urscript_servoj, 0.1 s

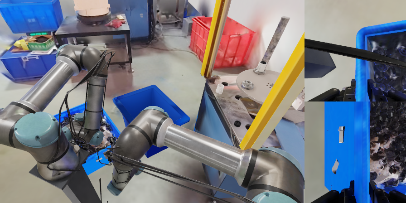R joints -11 -186 -69 28 75 107, 340 379 217, 38 60 -71, 39 59 71, 30. L joints 96 -9 133 -193 -90 41, 177 495 221, -36 -4 -93, 53 82 -24, 24. Camera -193 -134 1236, 69 29 -66, 38 -92 0
servoj([-0.1887, -3.2508, -1.2118, 0.4936, 1.3097, 1.8595]) # right
rq_move(169) # right
servoj([1.6821, -0.1632, 2.3272, -3.3632, -1.5697, 0.7232]) # left
rq_move(186) # left

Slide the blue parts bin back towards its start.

servoj([-0.1977, -3.2582, -1.1709, 0.4635, 1.3106, 1.8538]) # right
rq_move(254) # right
servoj([1.7032, -0.1777, 2.3087, -3.3402, -1.5547, 0.7411]) # left
rq_move(255) # left
